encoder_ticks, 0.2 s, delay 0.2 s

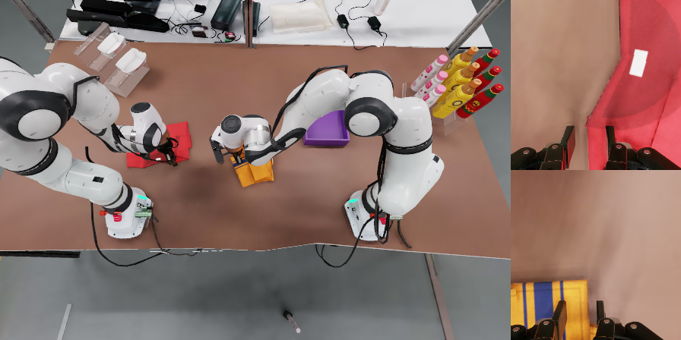R joints 42 38 28 -109 -38 142 -16, 235 64 35, 11 5 -99, 92 37 12, 32. L joints -15 1 -27 -172 -36 165 -116, 208 361 21, -17 -6 -98, 92 36 -18, 30. Camera -245 -20 1088, 36 -1 -93, 1 -100 1
2527,2475,2365,802,1620,3668,1867,32,1881,2054,1745,95,1640,3921,726,30

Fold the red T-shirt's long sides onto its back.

2534,2482,2357,807,1606,3672,1884,0,1881,2112,1741,117,1609,3954,757,0
